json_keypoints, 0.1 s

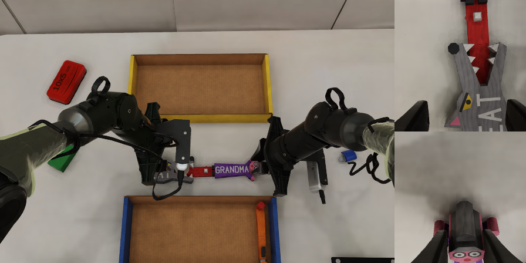R 267 -124 34, -1 43 -90, -100 0 1, 24. L 278 72 74, 2 -29 -96, -100 2 -2, 58. Camera -9 -11 857, 40 2 -92, 0 -100 -2
{"right": {"points": [267.7, -175.3, 142.0, 288.9, -124.1, 33.3, 245.1, -124.0, 33.7]}, "left": {"points": [275.7, 107.0, 188.7, 238.8, 72.6, 73.1, 316.4, 71.1, 74.8]}}

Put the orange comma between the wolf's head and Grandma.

{"right": {"points": [267.4, -175.4, 141.9, 277.0, -124.1, 33.3, 257.0, -124.0, 33.5]}, "left": {"points": [304.3, 124.6, 191.3, 269.9, 98.5, 74.0, 340.1, 98.7, 74.3]}}
